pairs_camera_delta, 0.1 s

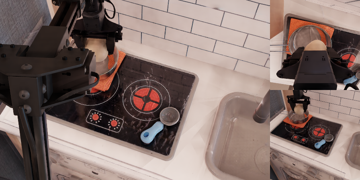R -71 -83 690, 2 53 85, 99 9 -8, 45. Camera 606, 0 -54 -84

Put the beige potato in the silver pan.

position x=-6 y=-3 z=+0 rotation rx=-0.8 ry=-0.7 rz=+0.6 grip=-45
